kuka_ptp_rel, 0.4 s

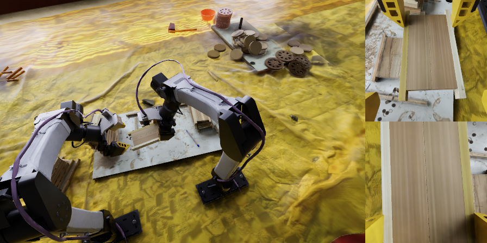R joints 20 90 75 -65 -27 -66, 264 -52 155, -1 48 -88, 100 -1 -2, 78. L joints -5 89 71 -69 52 83, 266 79 185, -3 -79 -62, -100 0 4, 93. Camera -114 -28 740, 53 -18 -83, -36 -93 -3

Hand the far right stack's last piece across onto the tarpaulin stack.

R: PTP_REL {A1 0.23, A2 -0.17, A3 -0.37, A4 0.36, A5 0.11, A6 0.44}
R: GRIP(36.3)
L: PTP_REL {A1 -0.16, A2 -0.27, A3 -0.43, A4 0.48, A5 0.09, A6 -0.15}
L: GRIP(94.1)
